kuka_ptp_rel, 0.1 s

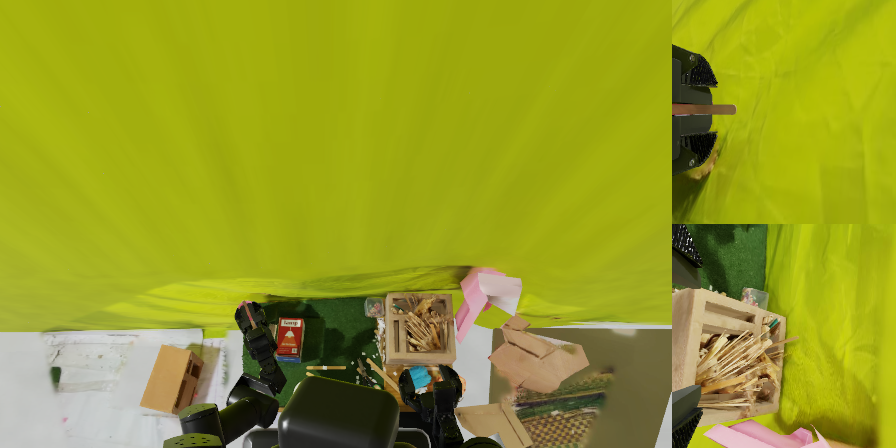R joints 47 -13 2 -118 -8 9 -1, 274 -232 204, 82 10 -57, 13 -99 0, 82. L joints -18 18 -74 -43 59 -47 49, 452 267 128, 85 40 -34, 43 -90 1, 9. Camera 59 21 1600, 41 -1 -91, -1 -100 1

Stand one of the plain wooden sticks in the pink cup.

R: GRIP(82.4)
L: PTP_REL {A1 0.02, A2 0.05, A3 -0.05, A4 -0.06, A5 -0.04, A6 0.03, A7 0.03}
L: GRIP(30.0)
